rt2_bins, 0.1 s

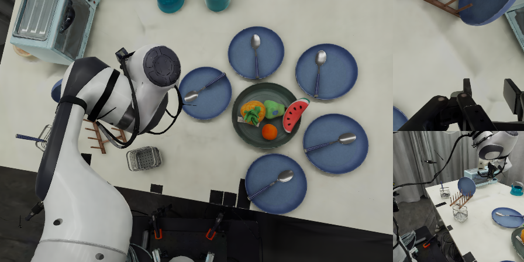R 687 89 278, 30 52 -80, 68 46 56, 41. Camera 421 -205 926, 13 15 -98, -2 -99 -15

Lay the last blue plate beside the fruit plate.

0 126 134 131 129 125 129 140
